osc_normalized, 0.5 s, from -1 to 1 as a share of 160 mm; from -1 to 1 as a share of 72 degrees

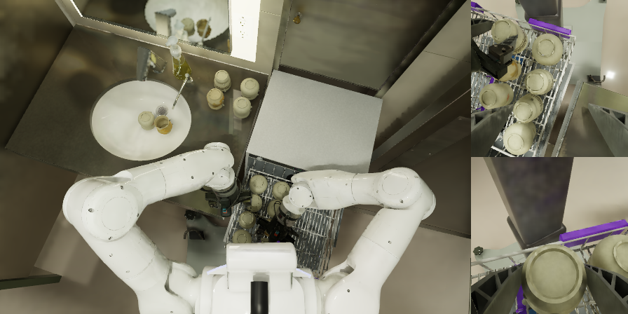R 128 -53 -59, -59 36 -72, 52 86 1, 50. L 257 69 63, -20 -13 -97, -5 99 -13, 81. Camera 80 46 1135, 31 2 -95, 3 -100 -1

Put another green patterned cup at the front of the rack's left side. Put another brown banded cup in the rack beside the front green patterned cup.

[0.003, 0.002, -0.149, 0.000, 0.000, 0.000, 0.10, 0.001, 0.002, 0.002, 0.000, 0.000, 0.000, -0.89]
